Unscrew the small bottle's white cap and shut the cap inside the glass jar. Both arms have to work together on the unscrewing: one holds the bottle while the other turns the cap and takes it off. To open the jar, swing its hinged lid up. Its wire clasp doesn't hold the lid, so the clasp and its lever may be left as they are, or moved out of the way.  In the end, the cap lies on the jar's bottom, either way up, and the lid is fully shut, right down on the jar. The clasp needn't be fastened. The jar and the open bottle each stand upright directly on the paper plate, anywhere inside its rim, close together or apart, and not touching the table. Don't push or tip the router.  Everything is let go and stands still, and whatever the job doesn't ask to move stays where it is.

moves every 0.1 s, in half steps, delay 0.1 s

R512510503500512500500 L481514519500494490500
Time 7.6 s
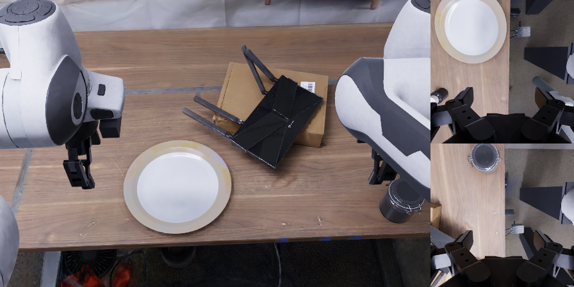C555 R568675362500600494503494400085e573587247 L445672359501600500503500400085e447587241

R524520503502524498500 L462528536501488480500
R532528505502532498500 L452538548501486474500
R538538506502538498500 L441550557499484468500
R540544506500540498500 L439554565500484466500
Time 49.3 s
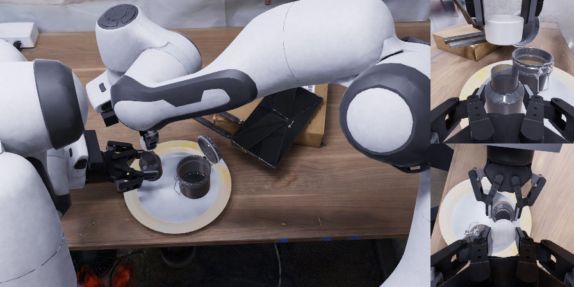C555 R464704396503600502456499590034e556600335 L463729395588537529532499405048e435599329

R584488460513476477490 L516508455
R572494465513478479490 L511508468
R574512467515478479490 L509516482
R569522471515478481490 L504520496
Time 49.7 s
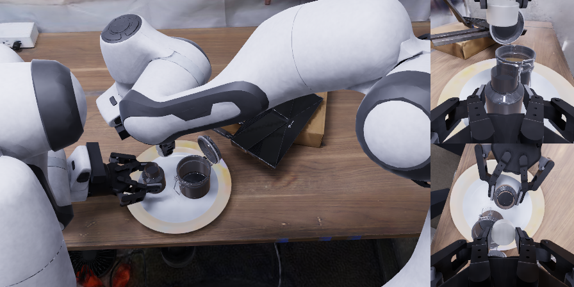C555 R472703392511599506449500586034e558594329 L465730389588538528531498405048e435597328

R565530475515480483490 L502522506
R549522484513484489490 L500520510
R536522496510486492490 L500522510
R524522505510490494490 L500522510
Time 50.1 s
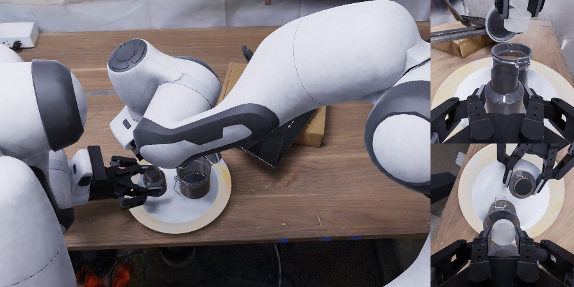C555 R481708387517598511443501582034e559591324 L465731388588538528531499405048e435598328

R518524509508490494490 L500522510
R512524511508492496490 L499520512
R508522510506494498490 L499520512
R504522510506494498490 L497520514
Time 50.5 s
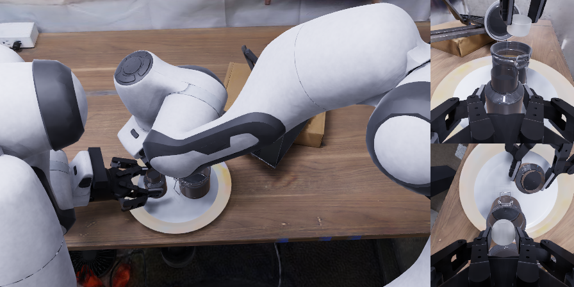C555 R484711387519597513440501580034e559591323 L466732387588538528531499405048e435598328

R500522510506496498490 L497520514
R498522510506496498490 L497520514
R496522510506496498490 L497518514
R492520510 L497518516
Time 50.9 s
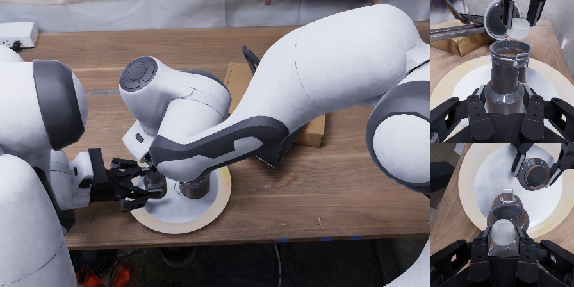C555 R486713387520597515439501579034e559591324 L466732387588538528531499405048e435598329

R488516507 L497516516
R486512507 L497516516
R484510507 L497516514
R486508507 L499512512
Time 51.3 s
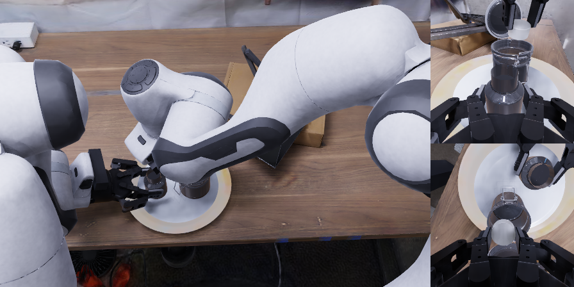C555 R487714388520597516438500579034e559591324 L465734388588538529532499405048e435599329

R486508505 L500506508
R490506506 L498504504
R492502508 L498504502
R496498508 L498504500
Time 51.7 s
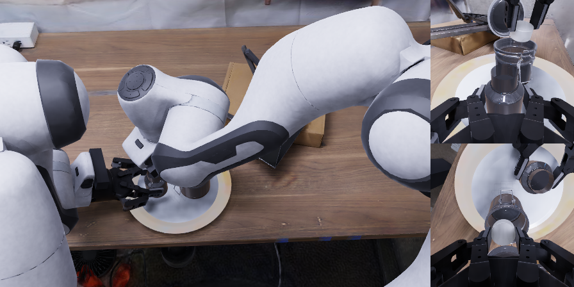C555 R485716388520596517438499578034e559592325 L466734389588537530532500405048e435600330

R498498506
hold
hold
hold
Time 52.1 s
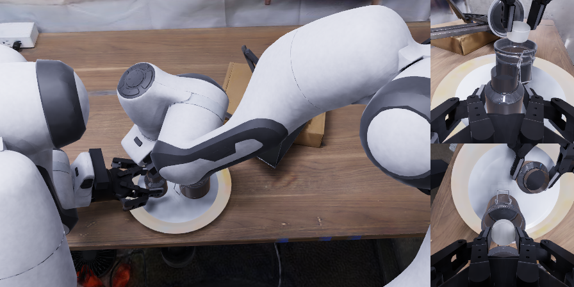C555 R485715389519597517438499579034e559592326 L466734389588537530532500405048e435600331

R502498498
R502498498
R502498498
R502498498
R504498498
R504498498
R504498498
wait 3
R500508500
R500520502
R502528502
R502536502
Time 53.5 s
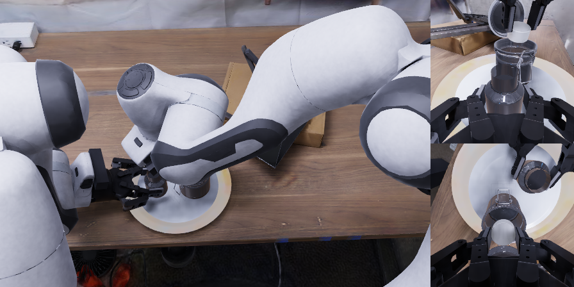C555 R485716389520596517437499578034e559593327 L466734389588537530532499405048e435600331

R502540504
R502540504
R500538506
R498538506500504506490
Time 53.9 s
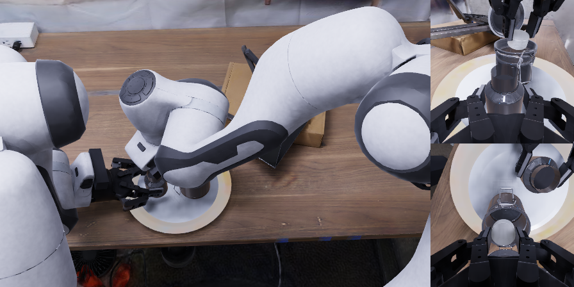C555 R487720389522596517437501578034e558594329 L466734389588537530532500405048e435600331

R496536506500504506490
R494538508502502506490
R492530506502502506490
R490522504502502506490
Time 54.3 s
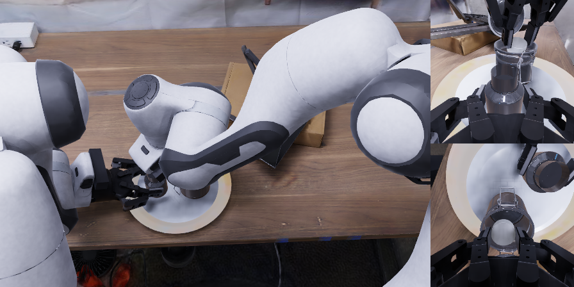C555 R488724390522596516437501578034e558596331 L466734389588537530532500405048e435600331

R490514504502502506490
R490510504502502506490
R490510504502502506514 L498504500500500502537
R492510502500502504507 L498504500500500502537
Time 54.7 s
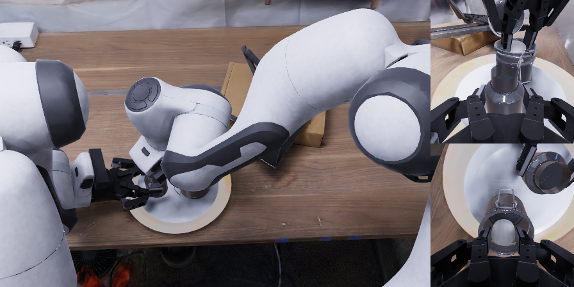C555 R487725390521596517438500578034e558596332 L466734389588537530532500405048e435601331

R496508500500502502507 L498504500500500502537
R498504500 L500500498500500500530
R496504498 L502492500500500500521
R496504498 L502486500500500500512
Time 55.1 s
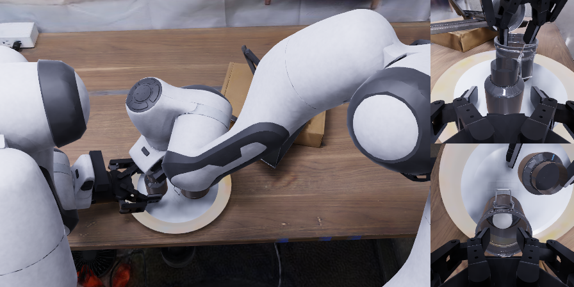C555 R487726390520596517438499579040e558597332 L465736389588538530532499405077e435602332

R498504496 L502484500
R498506496 L502486500
R498504496 L502486498
R498504496 L502488498
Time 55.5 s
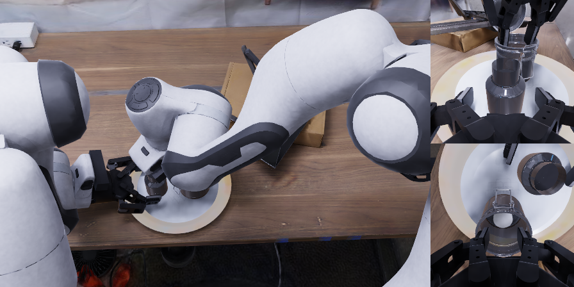C555 R487725390520596517438499579040e558597332 L465736389588537530532500405085e435601332

R498504496 L502490496
R498504496 L502494494
R498504496 L502496492
R498504496 L502498492
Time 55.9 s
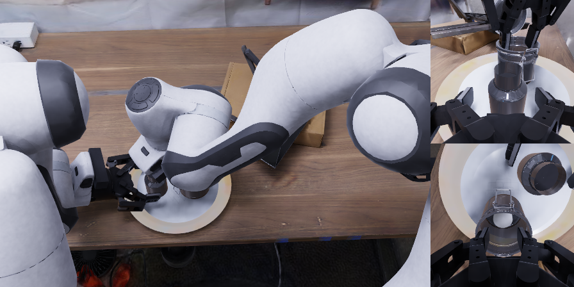C555 R487725390520596517438499579040e558597332 L465735390588537530532501405085e435601331

R498504496 L494496490
R498504496 L484494491
R498502496498500500494 L465486486
R498500496498500500494 L445478481
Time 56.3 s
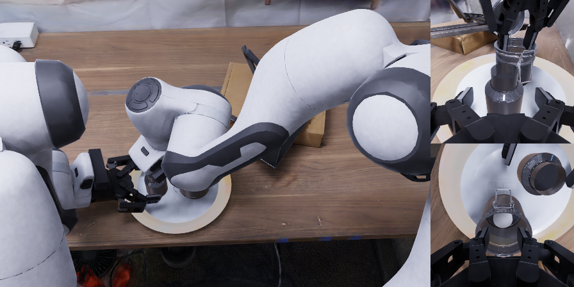C555 R487726390520596517438499579039e558597332 L465734389588537530532499405085e434600330

R496488494 L429466477
R496470498 L423456475
R492446494 L427430473
R488422489 L435408475
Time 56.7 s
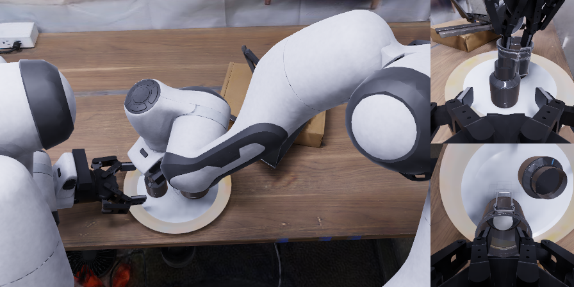C555 R486726390520597517438499579034e558597332 L456731386587539530532500405085e432597326

R490412490 L457422480
R500410492 L477444487
R510420494 L494470490
R518432495498498494500 L502490490
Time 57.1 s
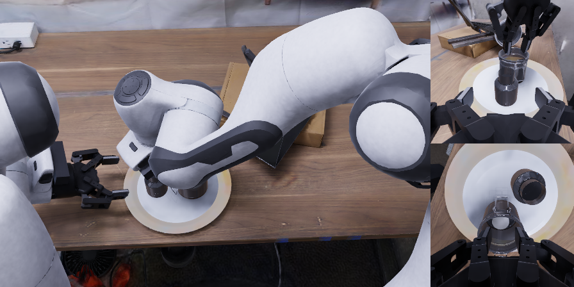C555 R481718388518597517439497579034e557594328 L449720384587538531533500406085e431592319

R520442495498498494500 L500500490
R520450495498496496500 L500502492
R520452493498496496500 L498500496
R520452493496496494500
